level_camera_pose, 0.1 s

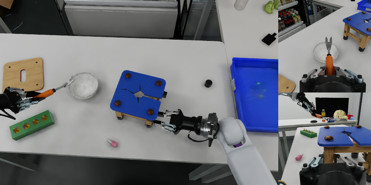R 42 809 307, -93 24 26, 27 0 96, 24. L -353 736 359, 56 68 47, 62 3 -79, 21. Camera 896, 0 89 45, 100 0 0
R511702327407524526527500596024 L412684340556568547562503421021

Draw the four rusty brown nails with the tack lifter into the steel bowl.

R511702327407524526527500596000 L417675338555572541557503418000
